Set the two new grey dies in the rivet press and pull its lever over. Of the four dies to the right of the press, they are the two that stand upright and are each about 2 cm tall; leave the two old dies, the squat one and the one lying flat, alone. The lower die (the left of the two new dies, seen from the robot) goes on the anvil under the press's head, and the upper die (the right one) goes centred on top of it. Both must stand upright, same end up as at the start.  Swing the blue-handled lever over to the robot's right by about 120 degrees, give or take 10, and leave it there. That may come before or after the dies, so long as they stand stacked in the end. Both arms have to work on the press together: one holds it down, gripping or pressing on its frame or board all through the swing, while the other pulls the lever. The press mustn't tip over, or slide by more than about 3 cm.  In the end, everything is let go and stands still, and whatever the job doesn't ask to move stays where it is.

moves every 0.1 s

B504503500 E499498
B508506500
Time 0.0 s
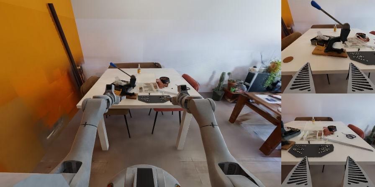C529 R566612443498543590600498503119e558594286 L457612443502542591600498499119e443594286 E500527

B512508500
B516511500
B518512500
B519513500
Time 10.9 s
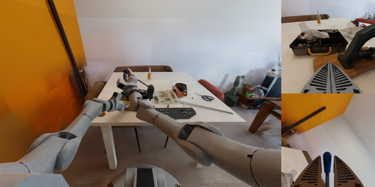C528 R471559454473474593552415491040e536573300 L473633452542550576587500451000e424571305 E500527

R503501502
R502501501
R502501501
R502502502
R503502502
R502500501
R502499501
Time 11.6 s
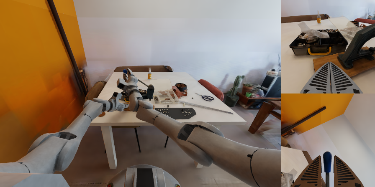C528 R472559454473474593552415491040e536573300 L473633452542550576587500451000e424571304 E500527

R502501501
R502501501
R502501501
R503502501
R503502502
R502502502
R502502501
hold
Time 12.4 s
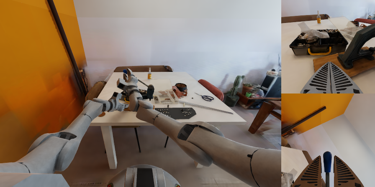C528 R472559454473474593552415491040e536573300 L473633452542550576587500451000e424571304 E500527

R502500501 L500502500
R503502502
R503502501
R502501501
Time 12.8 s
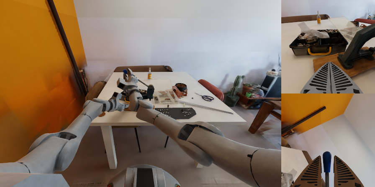C528 R472559454473474593552415491040e536573300 L473633452542550576587500451000e424571305 E500527

L499505500
R501502501 L499505500
R501502501 L499505499
R501502501 L497509501
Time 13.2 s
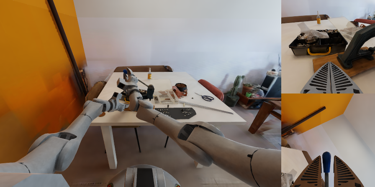C528 R472559454473474593552415491040e536573300 L474633452543549576587500451000e424571304 E500527

R501502501 L498507500
R501503501 L498508499
R501502501 L497506500
L500500500500500500500 B500500500
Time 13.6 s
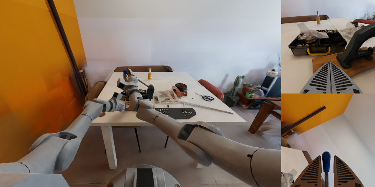C528 R472559455474474593552415492040e536573300 L474633452543549576587500451000e424571305 E500527

L500500500
hold
hold
hold
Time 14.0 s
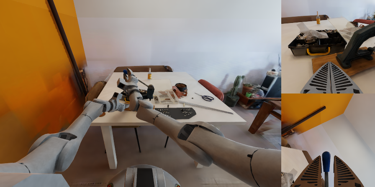C528 R472559455474475593552415492040e536573300 L474633452543549576587500451000e424571304 E500527

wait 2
L499502500
L499502500
L499501500
hold
L499504500
L499505500
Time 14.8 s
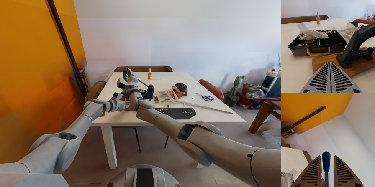C528 R472559455474475593552415492040e536573300 L474633452543549576587500451000e424571304 E500527

L499505500
L499504499
L498503499
L498503499
L498504499
L498504499
L498504499
L498505499
L498505499
L498505499
L498504499
L498503499
R500501500500500500495 L498503499
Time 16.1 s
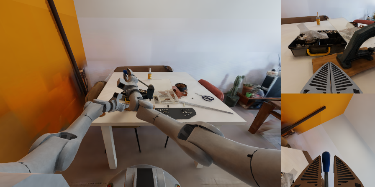C528 R472559455474475593552415492039e536573300 L474633452543548576587500451000e424571305 E500527

R500501500500500500495 L498503499
R500500500500500500492 L498503499
R500500500500500500492 L499504499
R501500500500500500492 L499505499
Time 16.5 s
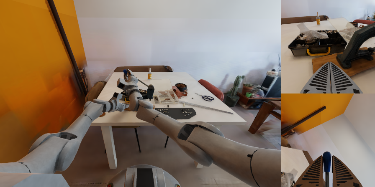C528 R472559455473475593552415492029e536573300 L474633452543548576587500451000e424571305 E500527

R501500500501500500492 L498505499
R501500500501500500492 L498505499
R500500500500500500492 L498504499
R500500500500500500495 L498503499
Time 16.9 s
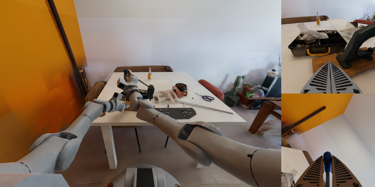C528 R472559455474475593552415492026e536573300 L474633452543548576587500451000e425571305 E500527

R500500500500500500495 L498503499
R503496500501500502506 L498504499
R505493499501500504500 L498504499
R512485498502500509500 L498504499
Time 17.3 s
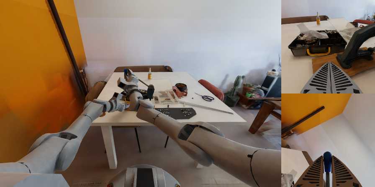C528 R473557455475473593556417491026e537573300 L474633452543548576587500451000e425571305 E500527

R516480497502500512500 L498504499
R523476495503499516500 L498504499
R528473494504499519500 L498504499
R532474494504500520500 L498503499
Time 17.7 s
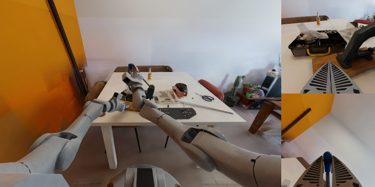C528 R481549453480466592571430489026e538575298 L474633452543548576587500451000e425571305 E500527

R533476494503500520500 L498503499
R535479493503500520500 L498503499
R536481492504500519500 L498504499
R537485492504499519500 L498505499
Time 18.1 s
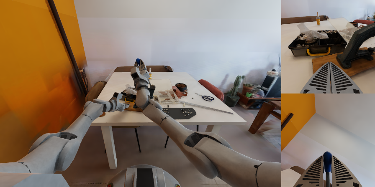C528 R497539451492457590589456487026e539578296 L474633452543548576587500451000e425571305 E500527

R539487493503499520500 L498505499
R540490493503500520500 L498505499
R540492492503500520500 L498504498
R541496493503500520500 L498504498
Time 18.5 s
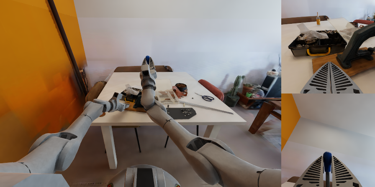C528 R513534448504452588598483486026e539579294 L474633452543548576587500451000e425571305 E500527

R541499493503500520500 L498504498
R541502492504500520500 L498505499
R541505492504500520500 L498506499
R540508493503500520500 L498505499
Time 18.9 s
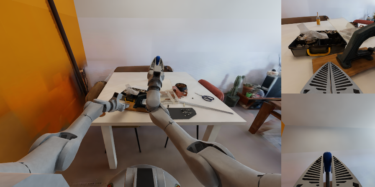C528 R528534446516451585599509486026e539580293 L474633452543548576587500451000e425571305 E500527

R540510493503500520500e501502498 L498504498
R538514493503500519500e501502498 L498504498
R538516494503500519500 L498504498
R538520494503500520500 L498505499
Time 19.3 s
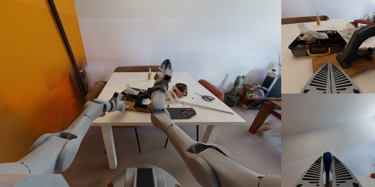C528 R545539443531454583591540488026e538580292 L474633452543548576587500451000e425571305 E500527

R536522494503500519500 L498505499
R533525494503500519500 L498504499
R532527494502500520500 L498504498
R530530495502500520500e497499500 L498504498
